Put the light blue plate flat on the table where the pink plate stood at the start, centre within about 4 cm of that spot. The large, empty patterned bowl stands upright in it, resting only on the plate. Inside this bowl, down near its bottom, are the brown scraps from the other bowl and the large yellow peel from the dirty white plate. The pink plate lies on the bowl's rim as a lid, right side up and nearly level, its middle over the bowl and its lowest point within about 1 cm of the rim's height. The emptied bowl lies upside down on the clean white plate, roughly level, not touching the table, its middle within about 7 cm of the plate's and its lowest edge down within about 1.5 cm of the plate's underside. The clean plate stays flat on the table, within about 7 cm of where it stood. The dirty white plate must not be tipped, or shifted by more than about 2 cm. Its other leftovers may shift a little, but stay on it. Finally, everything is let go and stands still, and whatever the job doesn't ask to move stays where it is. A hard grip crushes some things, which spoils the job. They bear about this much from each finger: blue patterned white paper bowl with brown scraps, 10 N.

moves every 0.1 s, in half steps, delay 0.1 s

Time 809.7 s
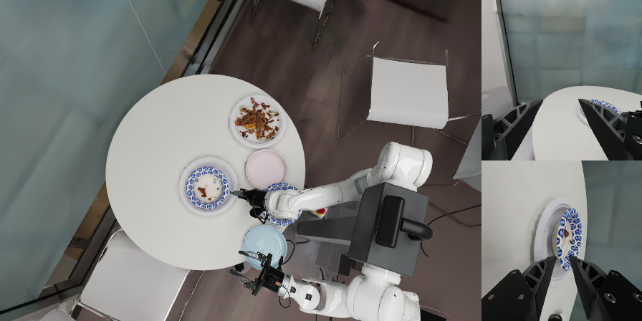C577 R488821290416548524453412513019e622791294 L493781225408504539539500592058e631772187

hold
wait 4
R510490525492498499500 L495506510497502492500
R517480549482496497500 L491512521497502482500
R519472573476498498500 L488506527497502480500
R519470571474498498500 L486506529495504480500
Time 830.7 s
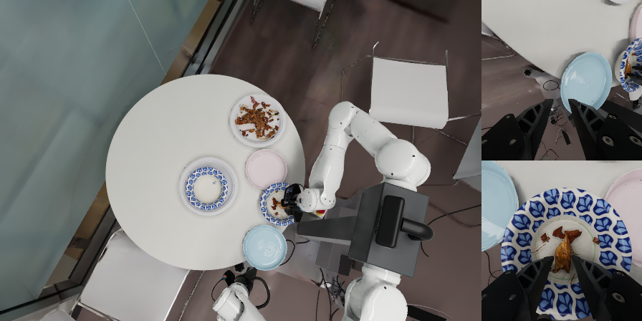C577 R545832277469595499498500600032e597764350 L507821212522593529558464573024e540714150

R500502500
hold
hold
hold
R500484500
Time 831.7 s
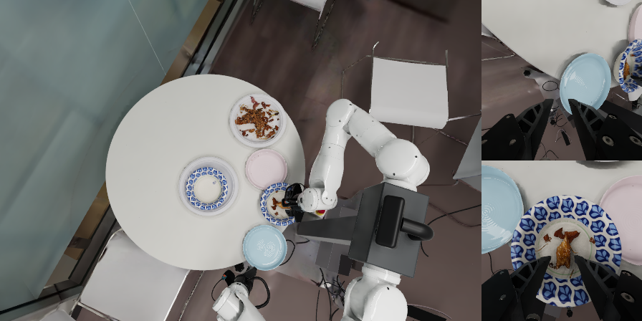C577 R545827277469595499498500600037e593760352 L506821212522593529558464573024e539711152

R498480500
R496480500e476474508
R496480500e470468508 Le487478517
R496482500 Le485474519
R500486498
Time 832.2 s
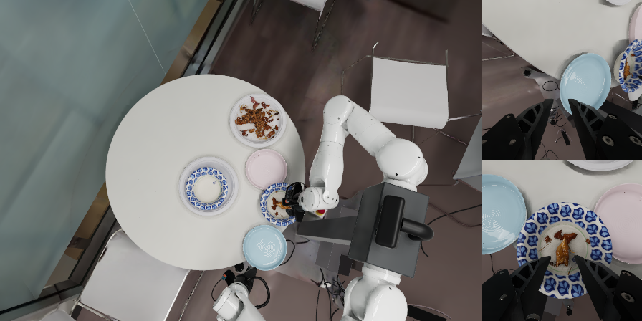C577 R545823277469595499498500600037e589756353 L506821212522593528558464573024e537709153

R500492498
R498494498e486486501
R498496500e486486501
hold
hold
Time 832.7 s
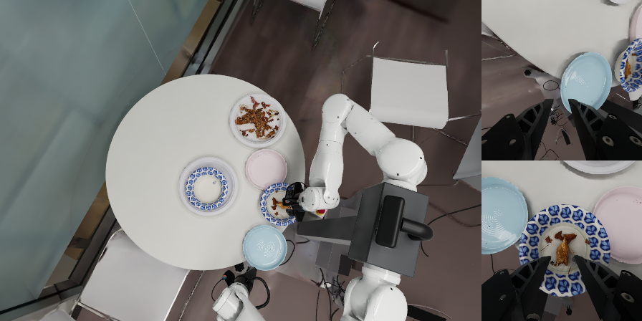C577 R545822277469595499498500600037e588754354 L507821212522593529558464573024e537707154

hold
hold
hold
R500496526494510496500
R499494554488520495500
R495492572486524497500
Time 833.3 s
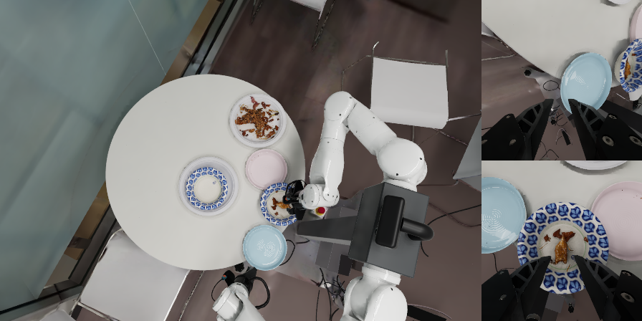C577 R546821282471596497504505600037e593750357 L507821212522593529558464573024e537707154

R497490572486524495500
R498492556490518497500e548456531
R496492556490518499500
R502496564486522495500
R498496558490520497500
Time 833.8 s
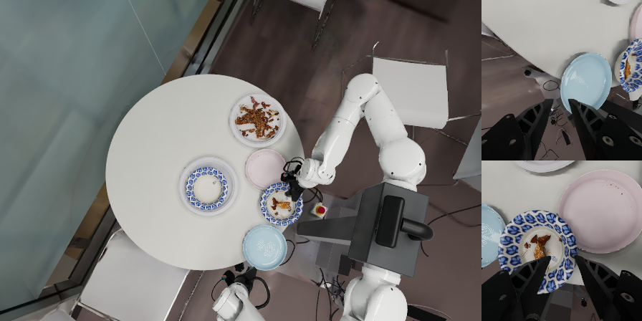C577 R546820298474596489523517596037e608740366 L507821212522593529558464573024e537707154

R494498561492520497500
R498498566486522495500
R494500563490520497500
R496500560492520497494
R498500566486522495494
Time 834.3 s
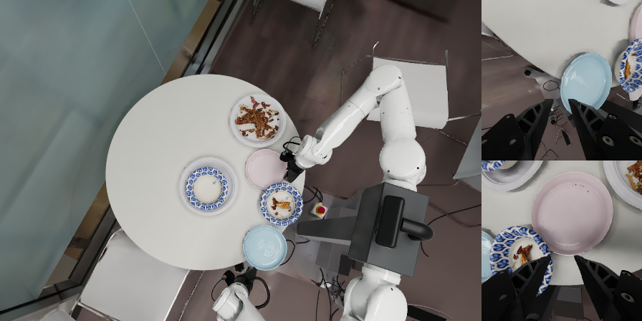C577 R546820310475596485538524589036e621732369 L507821212522593529558464573024e537707154

R496502564490520497500
R496504560492520497494
R497504554490518497495
R496504560492518497500
R496502538494512498500
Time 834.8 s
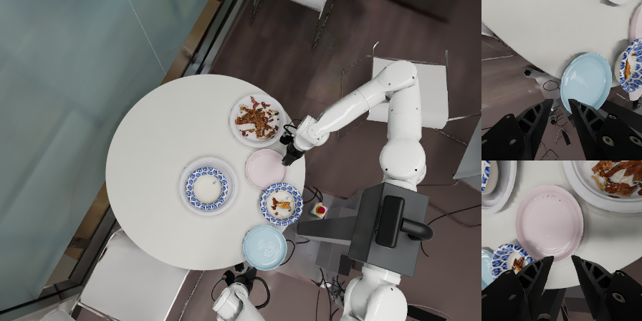C577 R546820326476595478555532577028e629727369 L507821212522593529558464573024e537707154

R496500530494510498495
R498500528494510498495
R498502532496510498500
R500502524496506498500
R497500520498506498500
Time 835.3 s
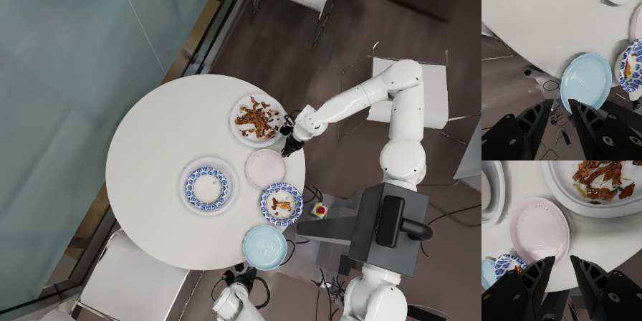C577 R546821331476594475560535572023e631726369 L507821212522593529558464573024e537707154

R497500518498506500500
R497500520498506500500
R499502520498506498500
R499502514
R499500508
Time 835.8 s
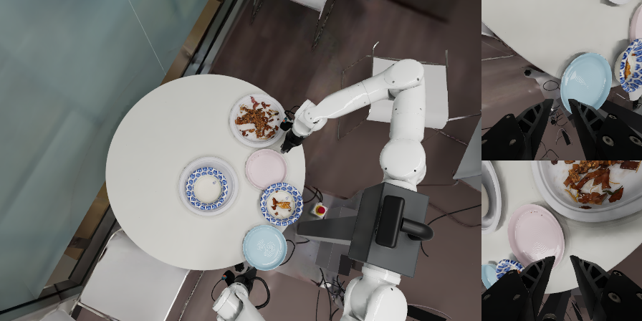C577 R546821336476594474564535568023e632725368 L507821212522593529558464573024e537707154

R498500504
R498500504
hold
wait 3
R494518500 L502520506
R490536499 L505538512
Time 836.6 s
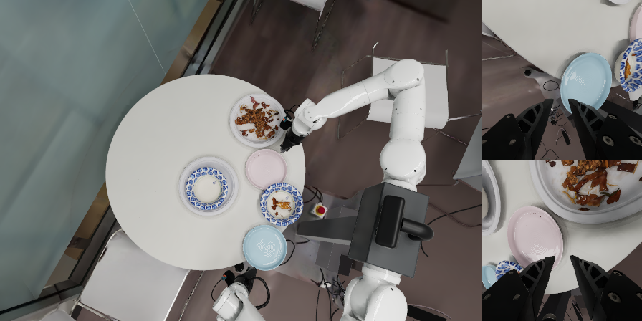C577 R544822337475593475564536568023e631726369 L506822213522593529558464573024e535708155

R492550493 L511548511
R493552490 L511548511
R495544490 L509542509e476512528
R499536492 L506536506e480510525
R502522494498502498477 L504520500498500498476
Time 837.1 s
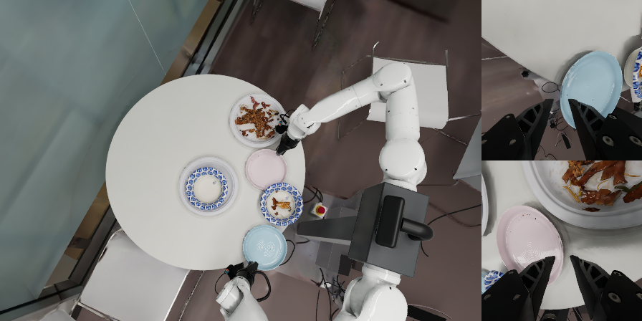C577 R541832335475593475564536568023e626730369 L508833217522593529558464573024e531710160

R504510496498500498477 L504508496498500498476
R504504500500500498490 L500502498498500500489
R504504498
R504504498
R504504498
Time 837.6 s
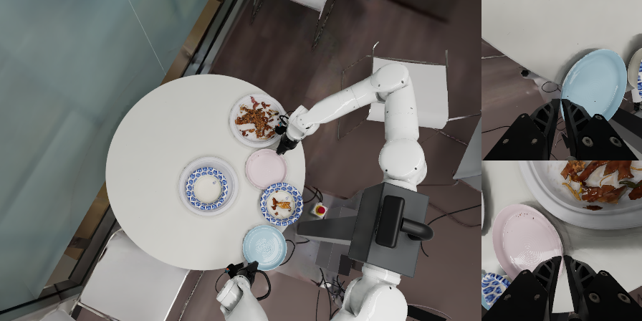C577 R541833335475593474564536568002e625731369 L509833216522593528558464573001e530711162

R504490498508500501499 L500498498
R504476500514500505499 L500494498
R498468506514498507499 L500488498
R491468511514498507499 L502484500
R485476523508500505499 L500476500
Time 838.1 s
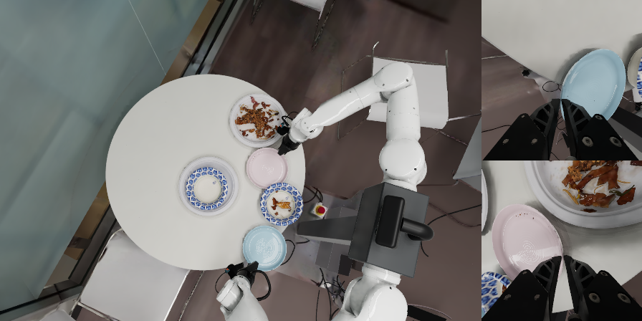C577 R542828336472595484563531571002e627729369 L509832216522594527558465573001e531709161

R484484529 L500470500
R484478533496502500499 L500458500
R486466527494502498499 L502448502
R486454525492500497499 L500442504
R487448523488500497499 L500440506e517464491
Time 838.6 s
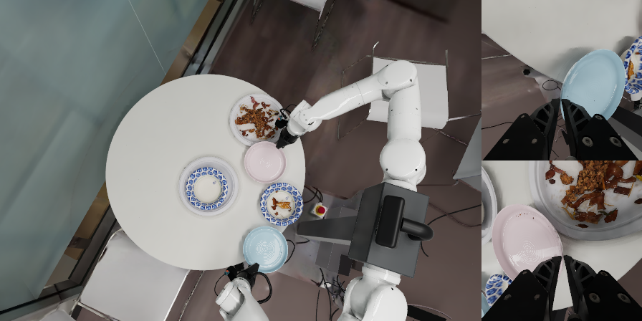C577 R540823341473594481563532570002e628728369 L509823215522594527558465573001e534706157

R489466517494502500499 L500462506e508472499
R495488510 L500486504
L504500502
L504498502
L502498502
L502498504
hold
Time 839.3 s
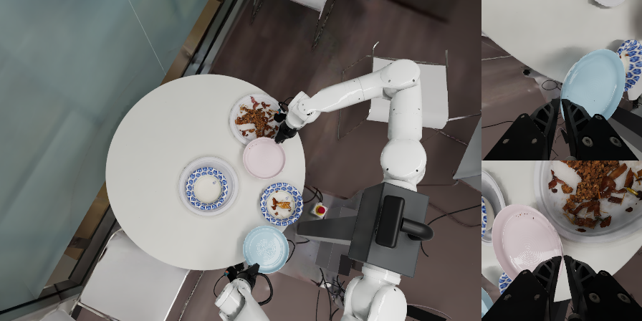C577 R538818344474594478564534569002e628726369 L509817216522594528558465573001e536702157

hold
hold
R482496525498506500499 L500500526
R465494550498512500499 L497500552
R463494552500512500499 L497500550
R465496548498512500499 L497500552502502502500
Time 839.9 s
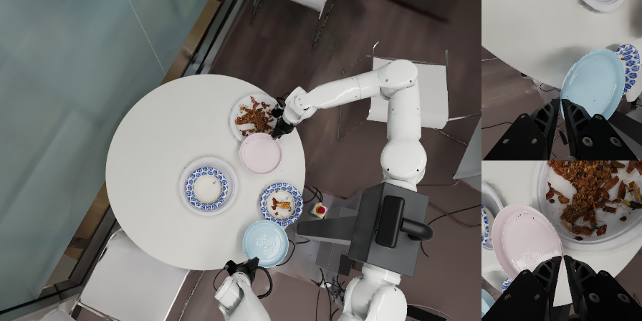C577 R534817351473594478568534565002e626727369 L509816224522593528558464573001e532701162

R463494550498514500499 L496500564
R460492561498516500499 L497500574e466486560
R470494540498510500499 L497500548e475486548
R472496540500510500499 L495502544
R467496544498510500499 L494502557
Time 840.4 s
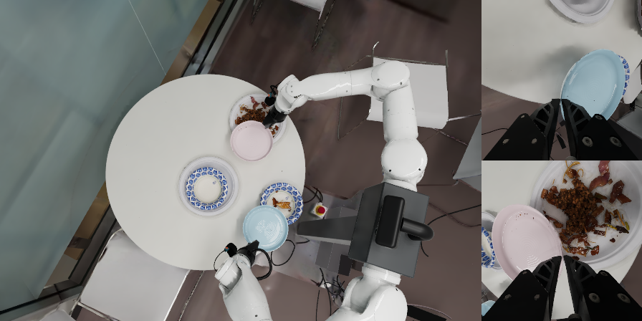C577 R526816361471594480574535557002e620729369 L508816238522593529558464573001e526699173

R461494555498512500499 L493500575502500502500
R472494540500510500499 L493500551
R480494529500508500499 L495500550
R482496525498506500499 L494502563
R480496529498508500499 L495500574502502502500
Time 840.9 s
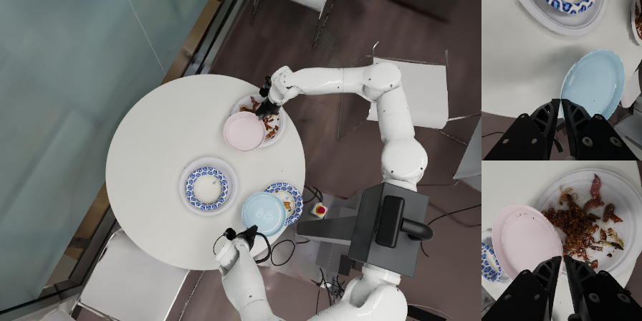C577 R520816371470593481579535551002e615731369 L508816254522593529558463573001e521700184

R485496521 L493500549
R491496509 L493500551
R496498500 L492500563
L495498576502500502500
L493500551e494514528
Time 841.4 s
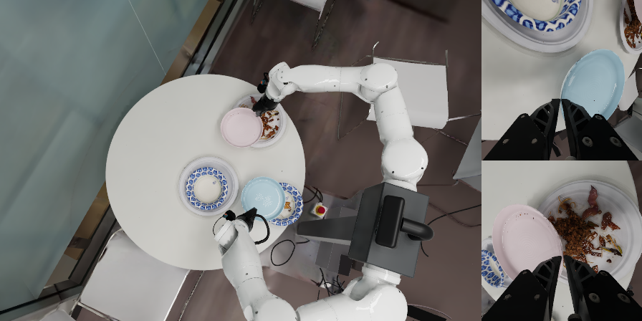C577 R518815373470593481580535548002e613731369 L507816270521593530559463572001e518701196

L493500551e494518530
L494500563
L495498578504500502500
L493500553
L493500551
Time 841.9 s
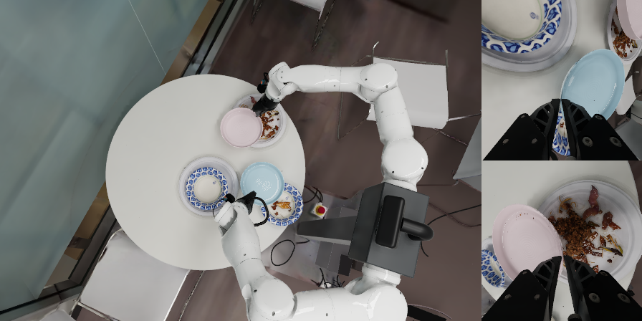C577 R518815373470593481580536548002e613731369 L506816283521593531559462572001e517705206

L492500563
L495498576
Re504510498 L493500551
Re504510498 L493518545504500504500
L493536551506500504500
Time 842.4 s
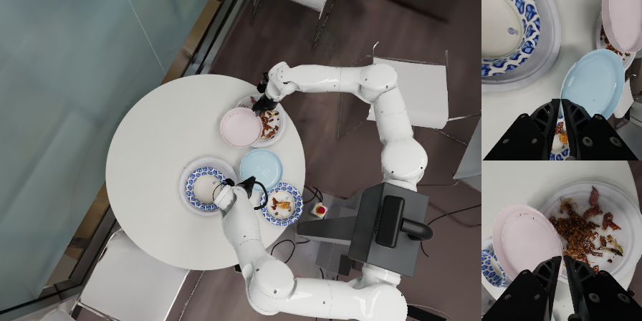C577 R518815373469593481580536548002e613732369 L505817298519593533559463571001e517710217

L501534548e502548526
L497544522506498504500e498548502
L496560504510498505500
L509550481
L514526469
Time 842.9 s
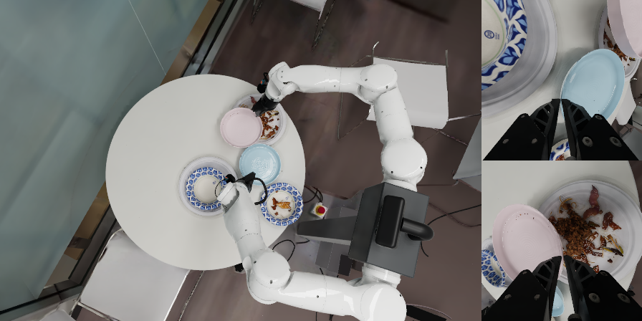C577 R518815373469593481580536548002e613733369 L506829303517591538561460569001e517719220

L512514471494500496500
L513516477488500495500
L503518490486500493500
L498520498486500493500
L492512503492498497522
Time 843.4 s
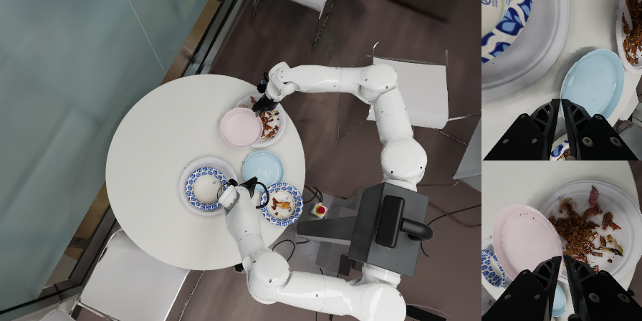C577 R518815373470593481580536548002e613733369 L509832299522593530559462572001e517721220

L492506499496498500522
L496502496498500500515
hold
hold
L498502498
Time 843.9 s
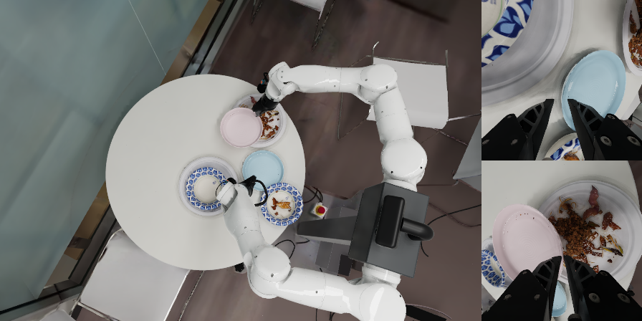C577 R518815373470593481580536548002e613733369 L508833299523593528558464573022e518722223

hold
L494484494
L491470491
L491472491
L496476494
L498478494
L496478496
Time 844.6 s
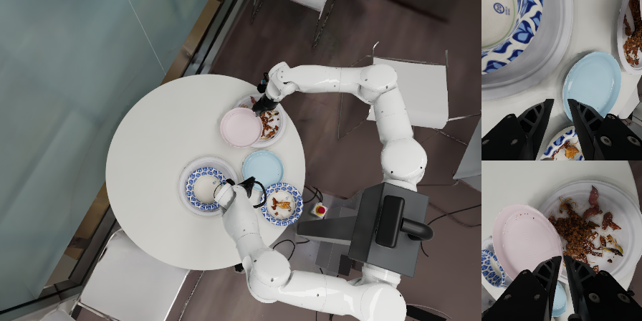C577 R518815373470593481580536548002e613733369 L506828297523593528558464573022e517718220

L498482496
L498482496
L496482496
L498482498
L498486498
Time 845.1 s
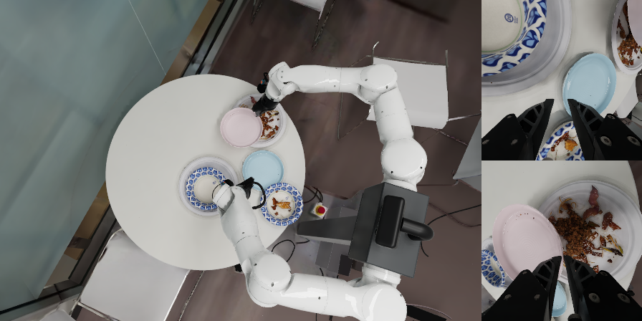C577 R518815373470593481580536548002e613733369 L506824296523593528558464573022e517716219

L500492498
hold
hold
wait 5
L508494475508494497500
L517490447518486493500
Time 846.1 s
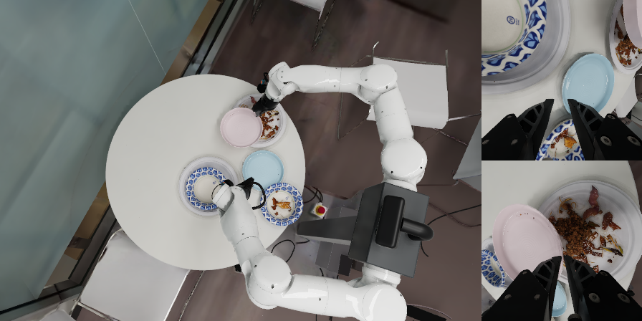C577 R518815373470593481580536548002e613733369 L506822294522593531557462573022e517714213

L524488428519484491500
L532490430519486491500
L529490444515490491500
L526492440515488491509
L524488438519486491509e523514394
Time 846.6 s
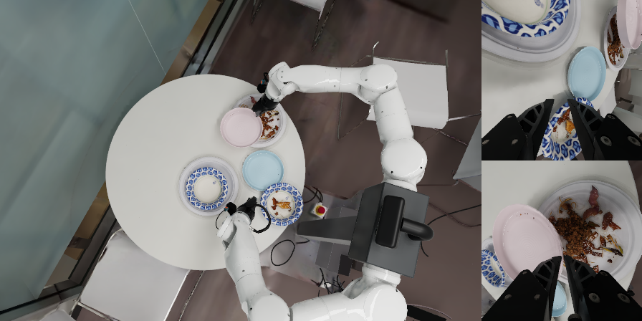C577 R518815373470593481580536548002e613733369 L510819280523585547545448572024e517712192

L524492440515486491505e528518404
L531492448517486491500
L537492446521486491500
L533500446515488491500
L539502451517488489500
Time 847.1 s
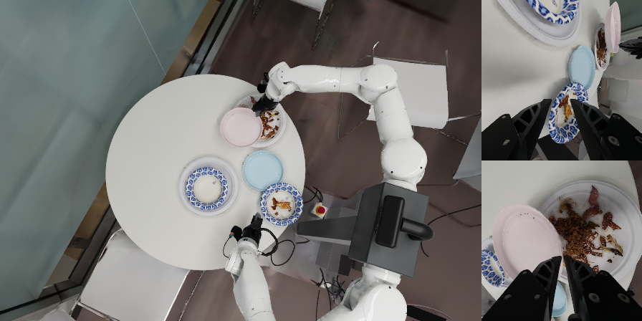C577 R518815373470593481580536548002e613733369 L517817263522573564531432567030e526715167

L545500449521484489500
L541510451513486491500
L546508461515488491500
L548506467517488491500
L550514461513488491500e547524455
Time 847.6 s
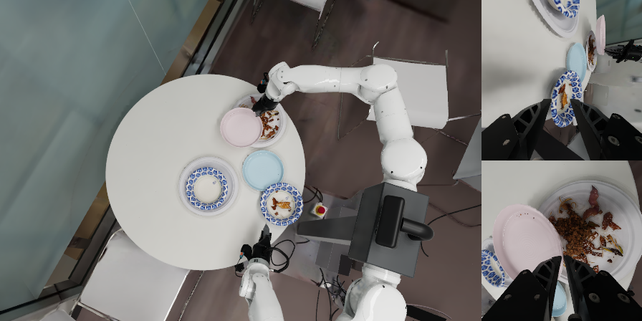C577 R518815373470593481580536548002e613733369 L526817253518560578518420557030e536719153

L531506478510494493500e530518472
L523504485508494496500
L521504487508494497500
L525508484508494496500
L521508487506496496500
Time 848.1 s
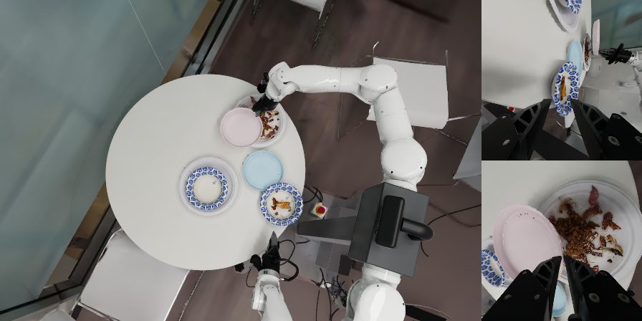C577 R518815373470593481580536548002e613733369 L533818249515553584512415551030e543722147

L517506487504496496500
L515506487
L515506489504496498500
L515504491506496498500
L517506489
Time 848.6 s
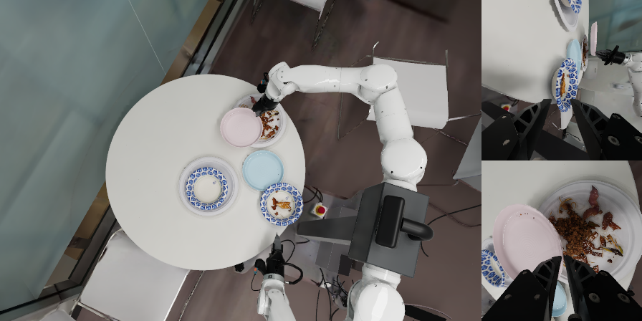C577 R518815373470593481580536548002e613733369 L536819247513549586508413548030e545723146

L510504493
L504502498
L504502500
hold
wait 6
L503512522
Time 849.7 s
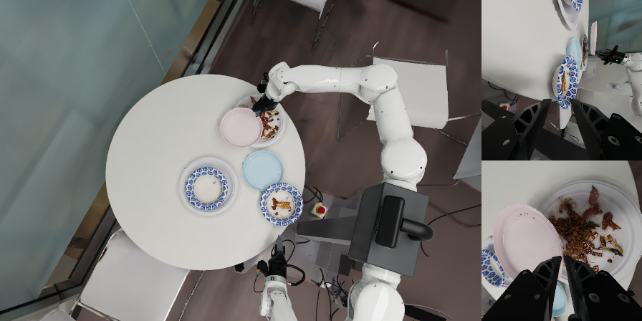C577 R518815373470593481580536548002e613733369 L537819246513549586508413548030e544724147

L507524546
L510532560
L508536560
L507530550500500498490
L504522538500500498490
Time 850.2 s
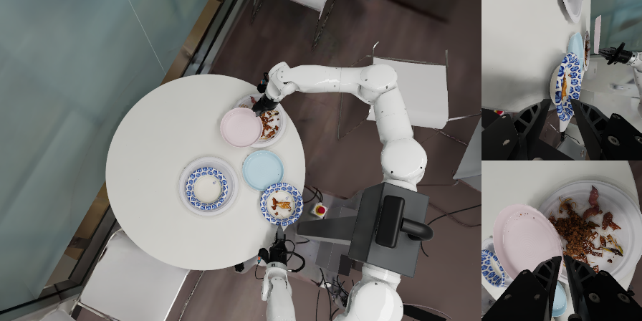C577 R518815373470593481580536548002e613733369 L539826258513548587508412548028e536729154

L499512518500500500480e497518508
L498504506500500502485e504510498
L496502498500498500493
hold
hold
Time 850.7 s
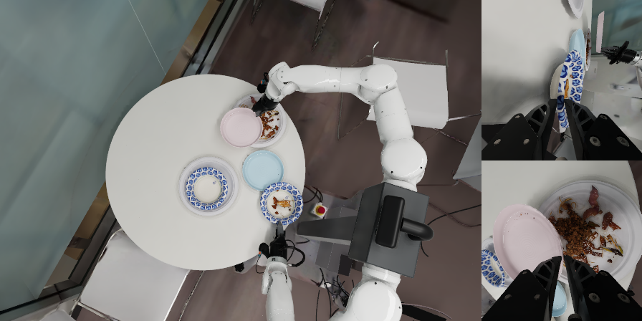C577 R518815373470593481580536548002e613733369 L540828261513548587507412548009e535731157

hold
L498482502
L498464502
L501444508
L503436510
L503456508
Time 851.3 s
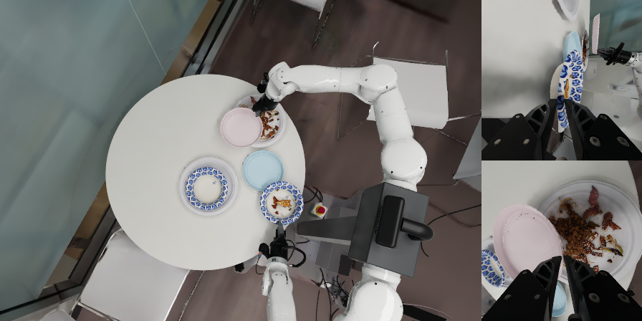C577 R518815373470593481580536548002e613733369 L539821262513549586507413548009e537729154

L500482504
hold
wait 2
L486498525500504500492
L471498550500506500492
L458496565500508504492
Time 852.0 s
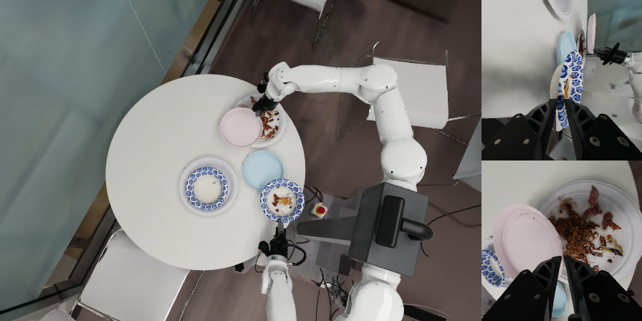C577 R518815373470593481580536548002e613733369 L537817267515548586507412548009e535727156

L458500563500508502492
L458500563500510502492
L472500538500506502492
L470500538500504502492e486514527
L467502550500506500492e481520541
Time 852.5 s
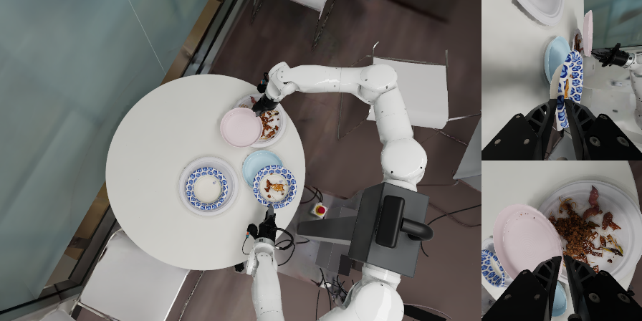C577 R518815373470593481580536548002e613733369 L530817279520548585511412547009e527729167

L458498565500508502492
L472500538
L472502538500504502492
L465504552500506500492
L458500567502508500492
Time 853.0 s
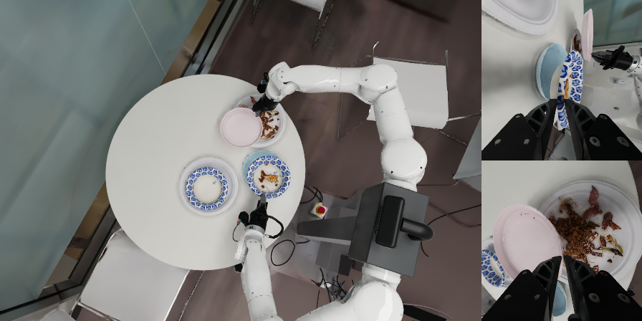C577 R518815373470593481580536548002e613733369 L523817291525549584514413547009e522733177

L467528544
L478554525500502502492
L492558506e508546524
L496542502e509536511
L498520500500498500514
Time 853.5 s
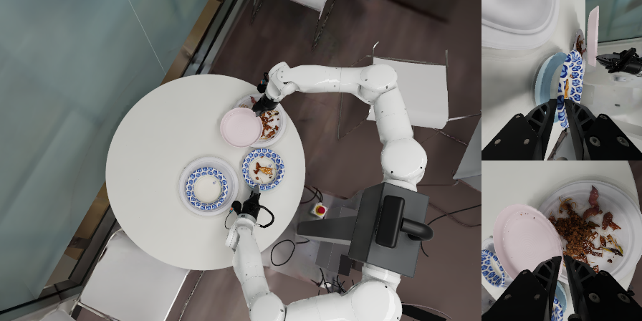C577 R518815373470593481580536548002e613733369 L517826299528549583516413546009e520740189

L500504502500500500508
L500500502500500500505
hold
hold
hold
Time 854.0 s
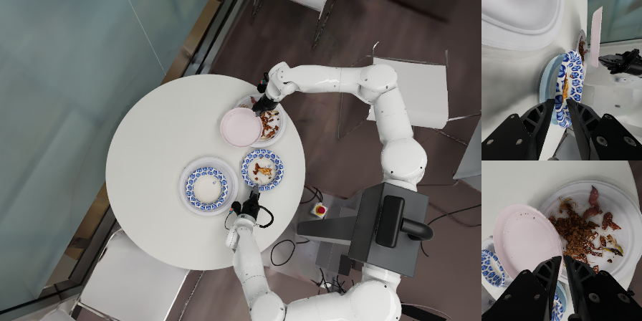C577 R518815373470593481580536548002e613733369 L517826299528548583516412546017e521741189

hold
L495492484
L490486473
L490484473
L497486480
L499488482
L497490482
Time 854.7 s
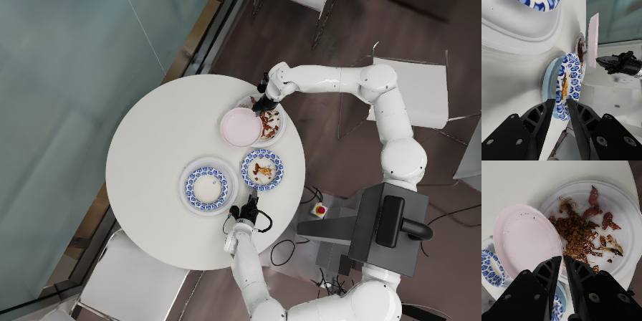C577 R518815373470593481580536548002e613733369 L515824294527548583515412546017e521739186

L497492484
L497492486
L499492486
L499492486
L499494490
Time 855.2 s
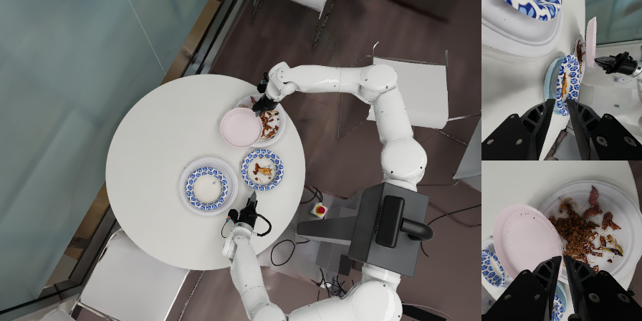C577 R518815373470593481580536548002e613733369 L514822290527548583515412546017e521737183

L500496494
L502498498
hold
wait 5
R512500475500496500499 L487496487500488500512
R523500450500494500499 L474494474500474500512
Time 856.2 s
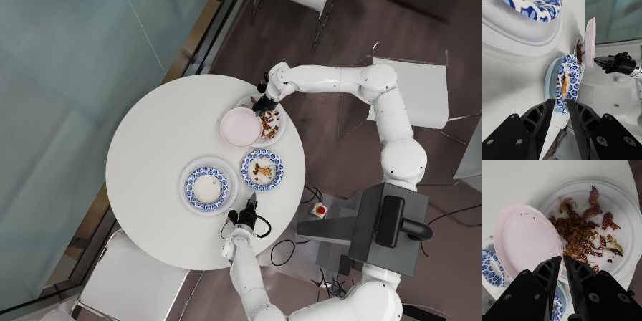C577 R518815372470593481580536549002e614732369 L513821289525548584514412546021e522736180

R532500434500492500499 L472494470500470500507
R534502430500492500499 L478492475500474498500
R534502430500490500499 L479494477500474498500
R534502430500490500499 L476494475500474500500
R534500430500492500499 L478494475500474498500
